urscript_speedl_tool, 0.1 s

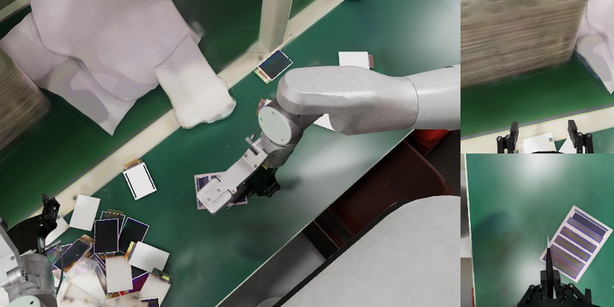R 39 810 202, -20 96 -19, -67 1 74, 9. L -341 724 137, -42 59 70, 86 1 51, 70. Camera 844, 0 95 32, 100 0 0

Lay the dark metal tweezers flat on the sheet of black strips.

speedl(in_tool([0.095, 0.076, 0.049, 0.03, 0.06, 0.00]), a=5) # right
rq_move(248) # right
speedl(in_tool([0.000, 0.000, 0.000, 0.00, 0.00, 0.00]), a=5) # left
rq_move(0) # left
